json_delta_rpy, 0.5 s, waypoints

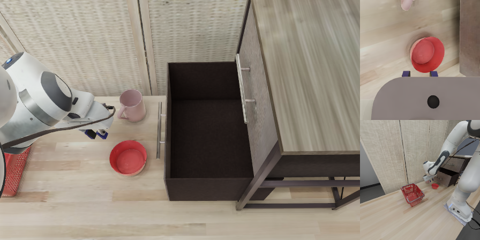R 378 6 151, -10 -39 -92, -22 -89 40, 34. Camera 1 -250 868, 51 2 -86, 1 -100 -2

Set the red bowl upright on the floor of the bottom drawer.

{"arm": {"position": {"x": -10.8, "y": -21.0, "z": -115.3}, "rotation": {"roll": 9.5, "pitch": -2.7, "yaw": -1.4}, "grip": 0.43}}
